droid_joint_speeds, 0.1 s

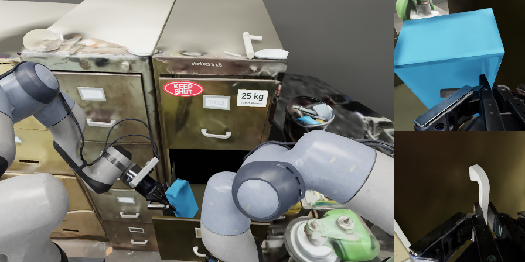R joints 60 81 26 -110 -117 88 97, 189 10 871, 90 6 -43, -43 15 -89, 13. L joints 27 72 -27 -113 -34 129 -17, 334 146 952, -45 -83 -33, -87 50 -6, 4. Camera -192 37 1828, 74 3 -67, 4 -100 0

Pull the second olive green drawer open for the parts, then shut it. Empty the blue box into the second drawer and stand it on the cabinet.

[0.00, 0.00, 0.00, 0.00, 0.00, 0.00, 0.00, 1.00, 0.29, 0.35, 0.08, 0.25, -0.04, -0.48, 0.08, 1.00]
